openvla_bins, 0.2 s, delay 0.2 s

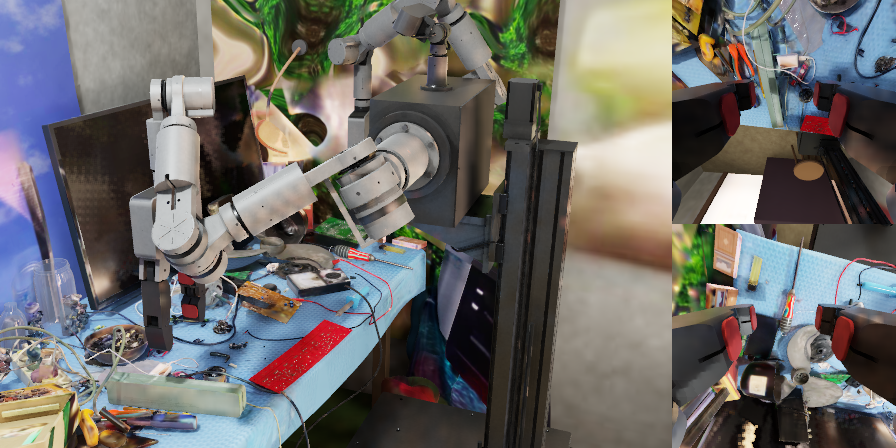R 69 -33 2209, 0 95 32, -21 31 -92, 106. L -307 200 1539, 1 94 33, 37 -31 88, 106. Camera 866, 0 -94 -34

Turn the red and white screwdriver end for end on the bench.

127 133 130 128 135 130 255 128 128 128 128 128 128 255
